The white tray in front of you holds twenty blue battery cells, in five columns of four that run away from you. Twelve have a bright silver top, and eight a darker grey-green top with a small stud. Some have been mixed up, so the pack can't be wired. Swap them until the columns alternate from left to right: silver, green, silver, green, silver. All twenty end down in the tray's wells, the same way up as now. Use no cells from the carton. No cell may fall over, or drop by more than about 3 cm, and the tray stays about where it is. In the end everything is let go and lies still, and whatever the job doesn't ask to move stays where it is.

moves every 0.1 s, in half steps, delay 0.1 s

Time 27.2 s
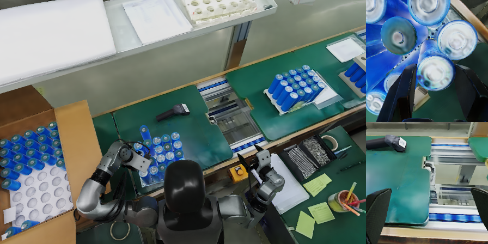C561 R568727339458527586590501544082e563735272 L454729323524597497455508411038e425682279

hold
hold
hold
hold
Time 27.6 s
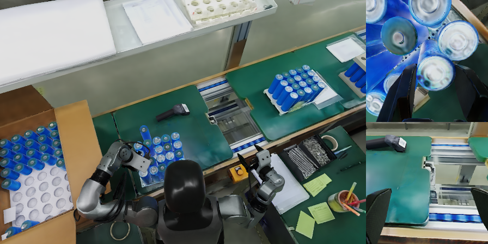C561 R568727339458527586590501544082e563735272 L454729323525597497456508411038e425682279

hold
L501506498503500499490
L503510497
L502510496
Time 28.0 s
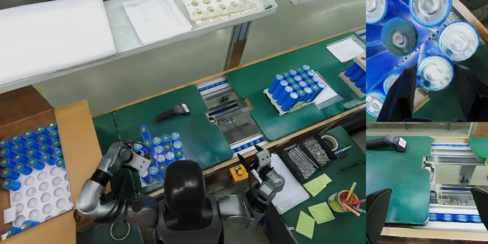C561 R568727339458527586590501544082e563735272 L454730323526597497456509410038e425682278

L499504497
L496504494
L494504493
L495504491498500504490
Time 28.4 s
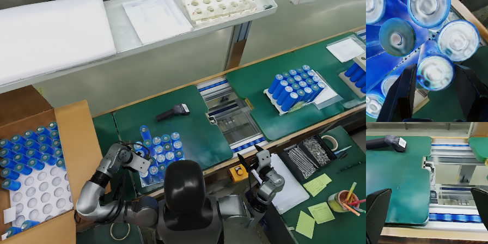C561 R568727339458527586590501544082e563735272 L454730322527596498457510410038e425683277

L495504491496502505490
L495504491493502506490
L493504490490502507490
L493504490487502509490
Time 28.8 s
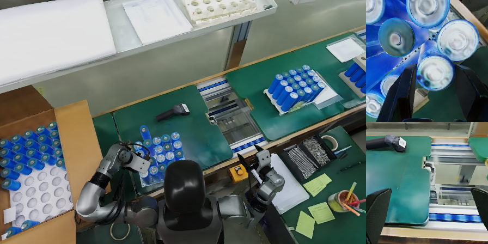C561 R568727339458527586590501544082e563735272 L454730322527596499457511410038e425683277

L494504489485502509490
L497504497489500506490
L499506497489500506490
L499508502489500506490
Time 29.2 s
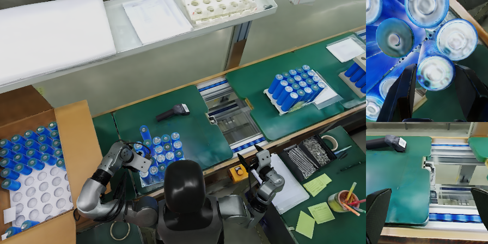C561 R568727339458527586590501544082e563735272 L454730322523597494456505410038e425681279

L500508504491500505490
L499508502492500503490
L500506504492500503490
L501508507492500503490
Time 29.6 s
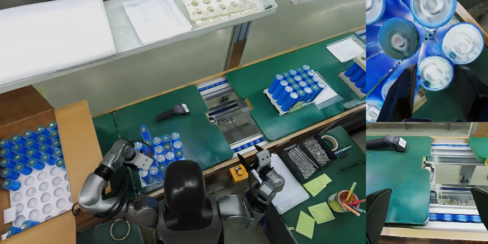C561 R568727339458527586590501544082e563735272 L455731323521597491456501410038e426679283

L503508508493500506490
L502504505
hold
hold
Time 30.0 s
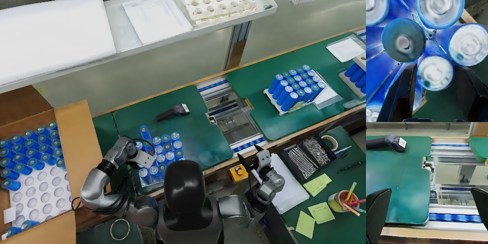C561 R568727339458527586590501544082e563735272 L455732324519597487455497411038e428677286

hold
hold
L498502499500500500514
L498502499500500500511
